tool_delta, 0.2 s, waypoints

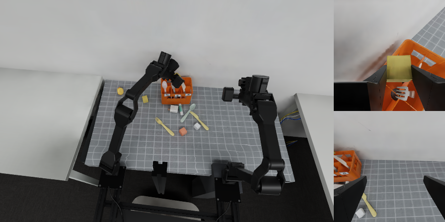R 359 677 482, 5 65 76, 100 -1 -5, 86. L 72 822 693, 55 70 46, 64 1 -77, 31. Camera 1009, 2 88 48, 100 -2 0

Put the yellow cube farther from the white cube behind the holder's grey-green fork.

R500500500500500500501 L490500511499497499495
